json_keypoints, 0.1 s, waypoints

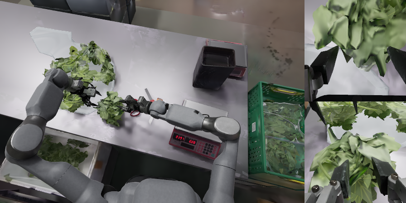R 521 305 119, 21 87 -44, 97 -23 0, 35. L 520 428 139, 9 -42 -90, -99 5 -13, 71. Camera 103 37 1076, 43 5 -90, 12 -99 0
{"right": {"points": [495.9, 200.4, 171.8, 494.3, 311.5, 118.9, 547.8, 298.7, 118.8]}, "left": {"points": [508.6, 479.3, 247.6, 475.0, 430.7, 133.7, 564.8, 426.2, 145.2]}}

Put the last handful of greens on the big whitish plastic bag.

{"right": {"points": [491.3, 189.8, 172.2, 489.8, 301.1, 119.5, 543.5, 288.2, 119.7]}, "left": {"points": [506.4, 477.1, 246.3, 472.7, 428.8, 132.5, 561.9, 424.1, 143.7]}}
